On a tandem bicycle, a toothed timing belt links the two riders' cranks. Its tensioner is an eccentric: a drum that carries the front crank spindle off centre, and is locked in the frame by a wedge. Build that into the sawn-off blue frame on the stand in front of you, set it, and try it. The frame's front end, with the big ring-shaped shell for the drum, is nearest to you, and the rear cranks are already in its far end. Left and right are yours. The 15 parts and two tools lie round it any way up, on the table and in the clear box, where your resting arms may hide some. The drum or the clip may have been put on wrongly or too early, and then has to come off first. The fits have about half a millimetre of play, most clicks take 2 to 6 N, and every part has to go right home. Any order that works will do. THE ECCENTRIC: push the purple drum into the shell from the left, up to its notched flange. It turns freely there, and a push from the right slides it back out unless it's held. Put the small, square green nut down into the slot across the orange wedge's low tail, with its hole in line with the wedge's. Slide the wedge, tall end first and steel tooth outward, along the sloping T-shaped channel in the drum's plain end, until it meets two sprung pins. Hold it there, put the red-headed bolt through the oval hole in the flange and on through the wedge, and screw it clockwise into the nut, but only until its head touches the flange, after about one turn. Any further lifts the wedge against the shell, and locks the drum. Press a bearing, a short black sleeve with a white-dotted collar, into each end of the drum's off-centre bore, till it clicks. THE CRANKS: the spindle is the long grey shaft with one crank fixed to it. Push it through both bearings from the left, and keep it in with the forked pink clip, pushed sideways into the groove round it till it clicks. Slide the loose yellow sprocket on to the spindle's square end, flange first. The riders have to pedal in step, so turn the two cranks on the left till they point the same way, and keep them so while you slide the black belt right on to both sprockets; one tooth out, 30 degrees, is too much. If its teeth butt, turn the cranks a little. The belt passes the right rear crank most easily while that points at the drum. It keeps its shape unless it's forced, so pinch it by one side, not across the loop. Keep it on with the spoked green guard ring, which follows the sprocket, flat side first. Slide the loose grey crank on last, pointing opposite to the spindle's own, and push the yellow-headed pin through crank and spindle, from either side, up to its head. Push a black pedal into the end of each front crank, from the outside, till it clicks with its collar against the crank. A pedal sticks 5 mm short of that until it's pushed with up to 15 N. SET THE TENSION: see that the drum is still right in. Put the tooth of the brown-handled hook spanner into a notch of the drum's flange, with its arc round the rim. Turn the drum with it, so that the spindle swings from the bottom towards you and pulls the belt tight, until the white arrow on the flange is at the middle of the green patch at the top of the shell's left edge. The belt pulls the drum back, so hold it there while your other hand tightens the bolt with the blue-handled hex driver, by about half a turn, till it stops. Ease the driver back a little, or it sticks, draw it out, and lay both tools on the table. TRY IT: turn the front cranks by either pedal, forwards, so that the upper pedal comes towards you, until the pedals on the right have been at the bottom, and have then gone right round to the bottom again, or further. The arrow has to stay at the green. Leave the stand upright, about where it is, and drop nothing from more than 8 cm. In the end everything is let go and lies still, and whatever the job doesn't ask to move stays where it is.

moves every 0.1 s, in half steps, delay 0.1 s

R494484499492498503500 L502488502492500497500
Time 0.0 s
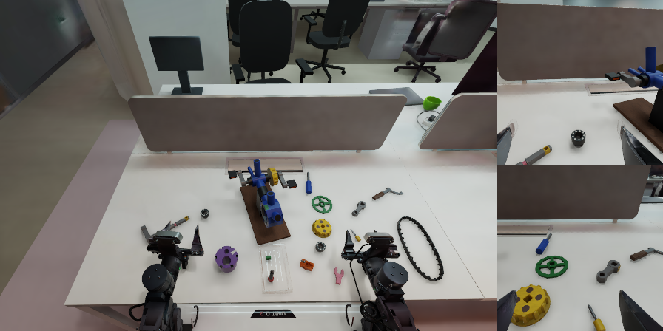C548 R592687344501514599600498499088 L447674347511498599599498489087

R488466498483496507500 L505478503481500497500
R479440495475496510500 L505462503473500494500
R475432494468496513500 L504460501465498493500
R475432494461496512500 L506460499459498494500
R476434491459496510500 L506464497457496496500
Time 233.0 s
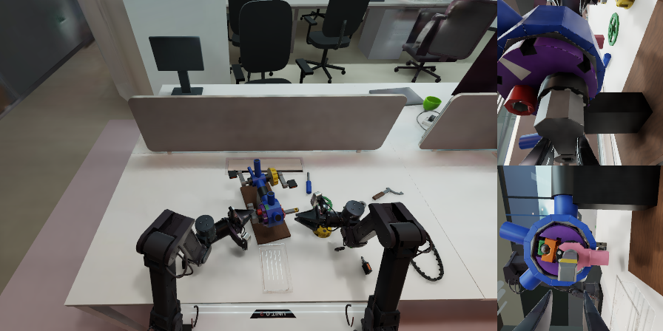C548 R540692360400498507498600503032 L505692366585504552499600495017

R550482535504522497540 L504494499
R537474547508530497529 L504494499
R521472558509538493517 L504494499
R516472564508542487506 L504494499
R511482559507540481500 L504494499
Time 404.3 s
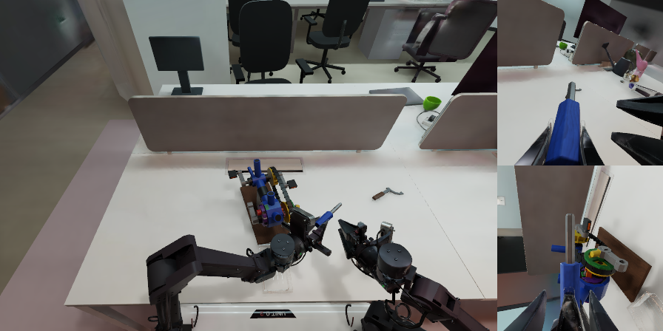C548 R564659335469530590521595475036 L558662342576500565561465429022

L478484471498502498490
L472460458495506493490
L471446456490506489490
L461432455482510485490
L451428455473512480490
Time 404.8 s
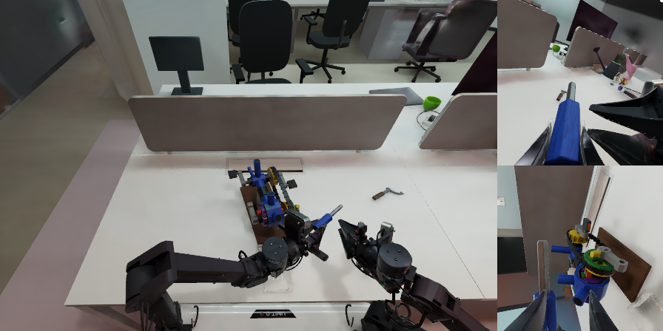C548 R565659335469530590521595475036 L553652334578498562556460427022

L445442468469514478490
L446460478464516477490
L447486496463514479490
L447498510463512479490
L447512522461512480490
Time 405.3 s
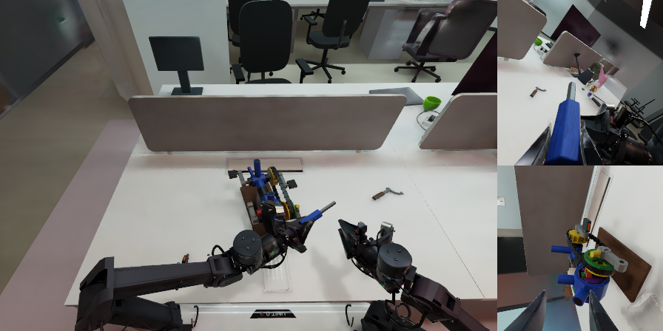C548 R565659335469530590521595475036 L539638329584495555539434435022

L446520530460512478490
L447530536461510480490
L447534536463508479490
L461524524473506484490
L459524522476506485490
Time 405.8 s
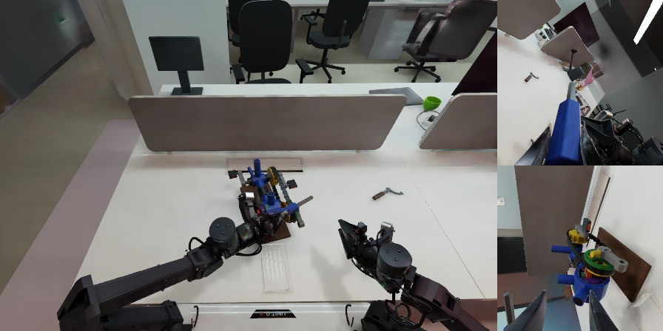C548 R565659335469530590521595475036 L526644338586497552524414455022

L453528527473506484490
L448532530473502484490
L447532524473502484490
L445532522473504484490
L443534523474504486490
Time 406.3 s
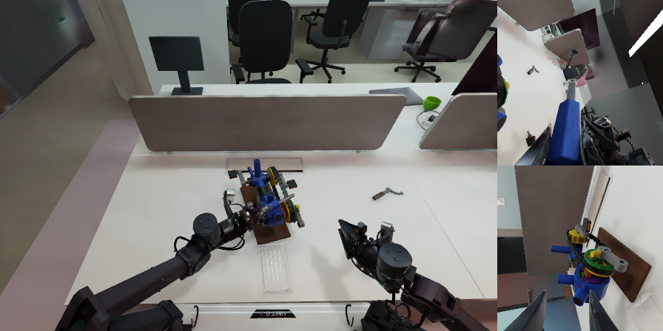C548 R565659335469530590521595475036 L514651346586497551514405472022

L442536517472504486490
L439538511471504484490
L441536509472504486490
L440534505471504484490
L437538501469504484490
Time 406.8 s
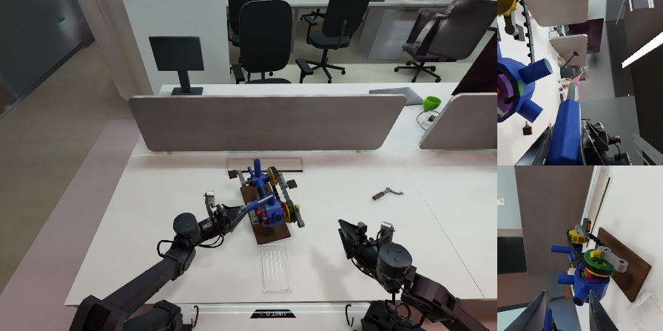C548 R565659335469530590521595475036 L499659350586499551503400492022

L447536498474504486490
L447534496471506484490
L442536492467508483490
L456528492474506488490
L462528489472510486490
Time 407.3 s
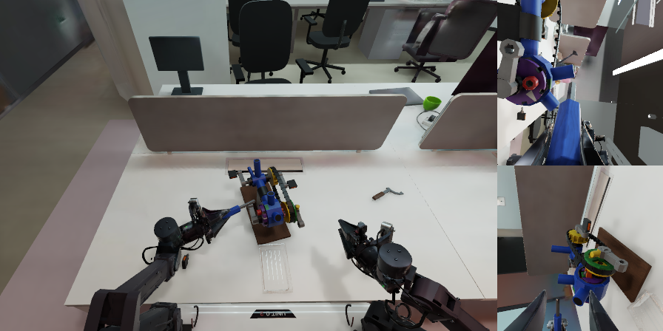C548 R565659335469530590521595475036 L485667351587500549492401514022

L456534492467512485490
L456548500461516483490
L464550505463520483490
L485548510474522488490
L502540512485518494490
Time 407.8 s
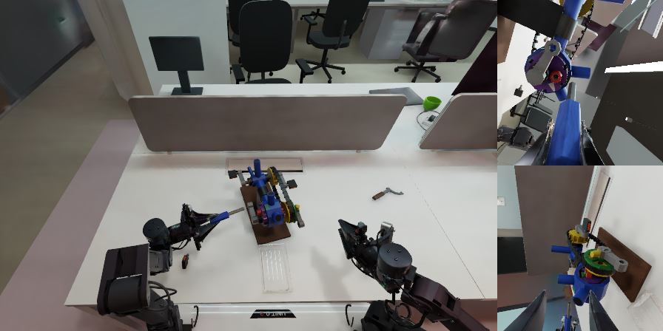C548 R565659335469530590521595475036 L475677352592501539484410540022

L510534511492514497490
L508530511492510497490
L505520505493508497490
L511510504
L514508502500502500490
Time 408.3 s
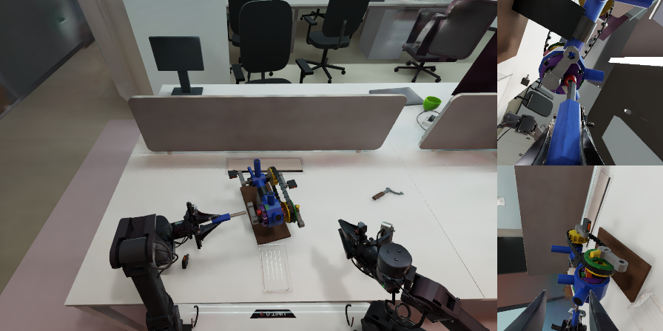C548 R565659335469530590521595475036 L477683355596501529487412546022

L517508506
L513510508
L514508510498498498490
L513508508
L511508506
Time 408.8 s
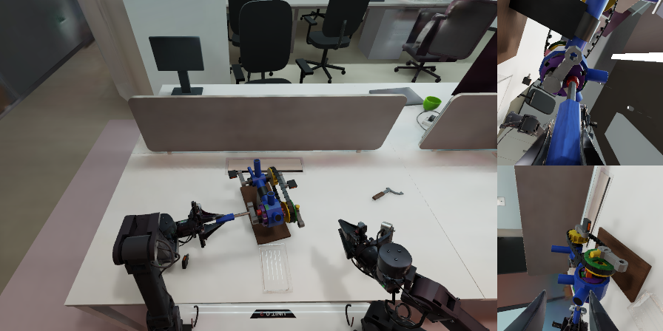C548 R565659335469530590521595475036 L480684355596501527488411545022

L505506503
L501506504
L501506504
L501506504
L500506502
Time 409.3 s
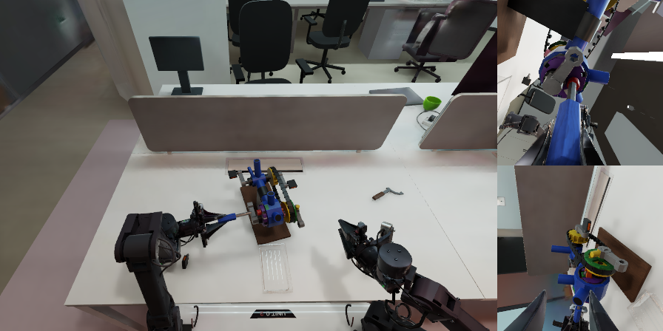C548 R565659335469530590521595475036 L481684356596500526488411545022

L500504500
hold
hold
R506502499501502496500
R514506498503506492500
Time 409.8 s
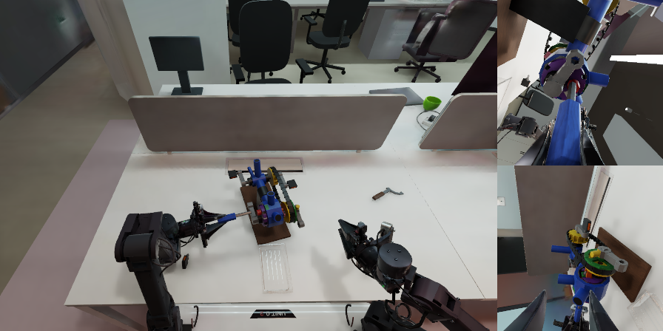C548 R565659335469530590521595475036 L481685356596500528487412546022

R521506517499510480500
R526508537496514470500
R525506545491514465500
R525502543489514463500
R525502543484512462500
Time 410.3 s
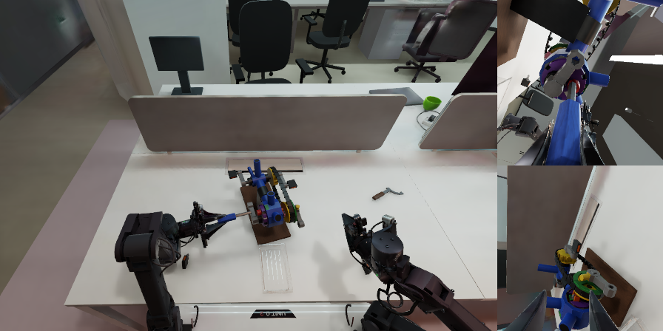C548 R570660342485538591534589469036 L481685356596501528487412546022

R531506544482514462500
R533508546478514463500
R535510543478512463500
R539514543477512465500
R541516545475512465500
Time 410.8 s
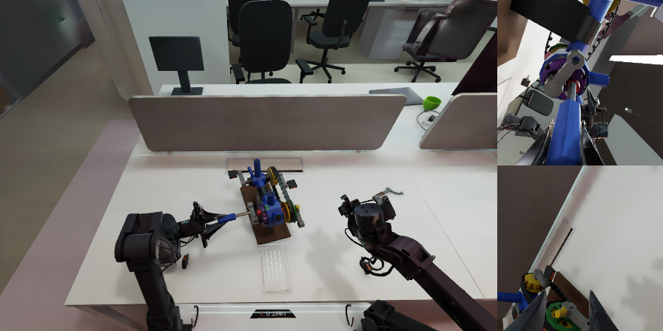C548 R576662353507553584553570451036 L481685356596501528487412546022

R543520546473512466500
R545522546471510468500
R549528547469510470500
R553530547467510470500
R536522527479506481500
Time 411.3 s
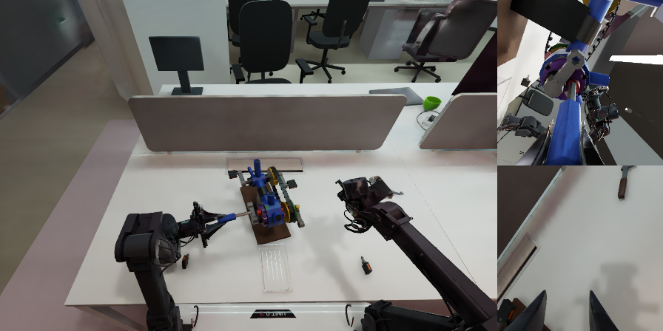C548 R586667365529566569561543433036 L481685356596501528487412546022

R538522525480504485500
R545526534477506483500
R545532534476506485500
R545536528476504487500
R549536531476506491500
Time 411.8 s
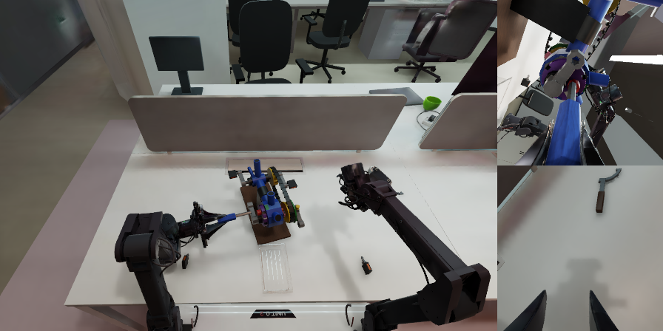C548 R596674373541573555561523424036 L481685356596501528487412546022

R552542535475506492500
R533528519483502494500
R533530517485502496500
R540534524484504498500
R553548531480506499500
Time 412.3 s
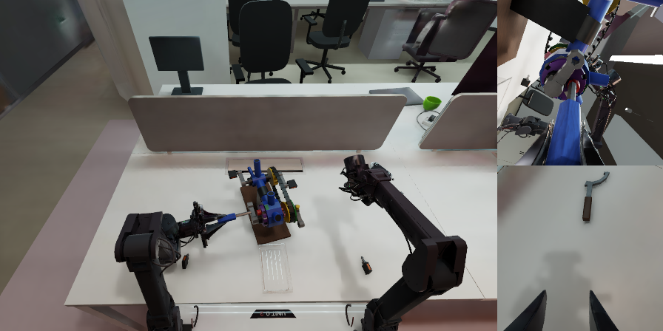C548 R606682381547578542558509419036 L481685356596501528487412546022

R535532517486502500500
R535530515490502501500
R540536522490504503500
R552548527488506504500
R533532517492502503500
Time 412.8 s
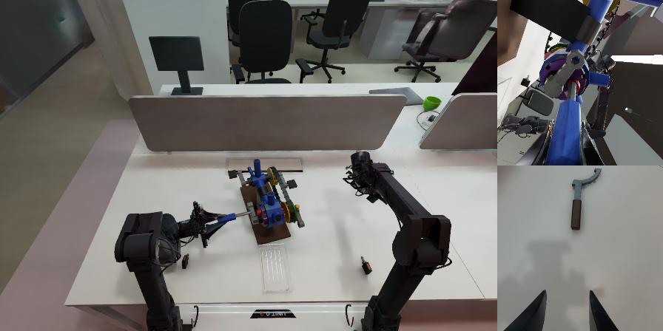C548 R616691387548582531554500416036 L481685356596501528487412546022

R531528520495502505500
R536534527497502507500
R551550529495504507500
R535532517497504505500
R525524519501502504500
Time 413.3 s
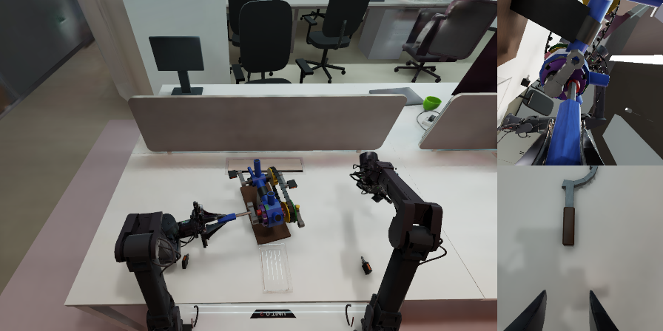C548 R626701392546585525550498414036 L481685356596501528487412546022

R519522521503500506500
R524530523
R523524517501502504500
R516518514
R509516509
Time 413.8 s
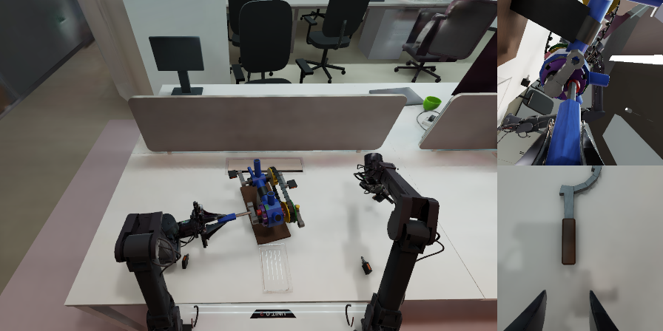C548 R632707396545586524549499413036 L481685356596501528487412546022

R507514505
R507514505
R507514503
R507516503
R507514503
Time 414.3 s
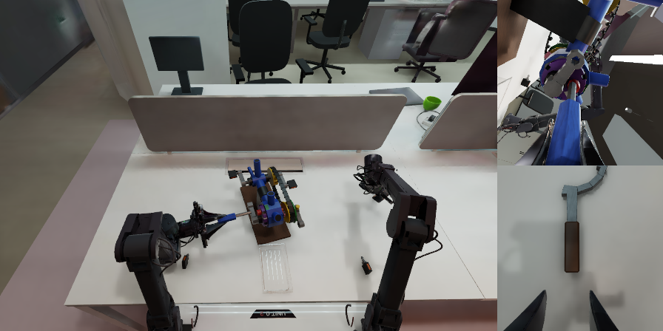C548 R633710398544586525549500413036 L481685356596501528487412546022

R504508501
R502504498
hold
hold
hold
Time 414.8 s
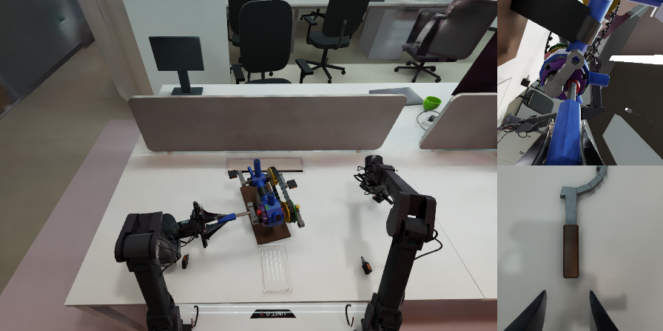C548 R634712398544586525549500413036 L481685356596501528487412546022

hold
hold
hold
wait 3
R509512505
R515526508502500502500
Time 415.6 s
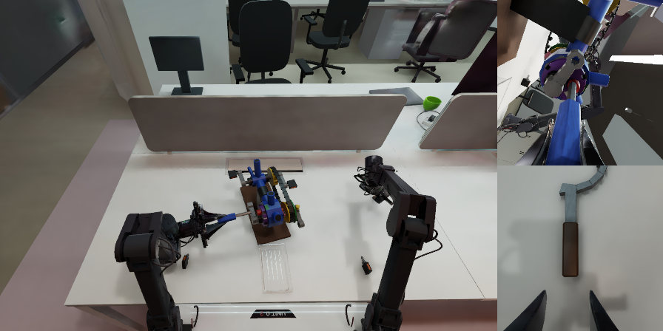C548 R634712398544586525549500413036 L481685356596501528487412546022

R518534510
R513532506
R509524507
R505520507
R505522507
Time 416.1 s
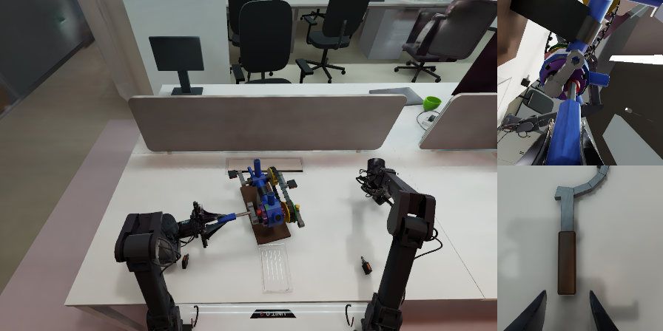C548 R637717399543586526549501413036 L481685356596501528487412546022

R507520507
R507520507
R509518507
R505514507
R503508506
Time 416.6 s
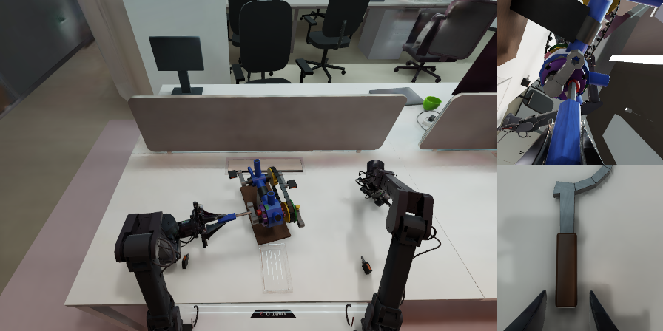C548 R638721400543587526549501413036 L481685356596501528487412546022

R501504504
R501502504500498500464
R501504504500498500464
R501504504500500500478
R500502502500500500483
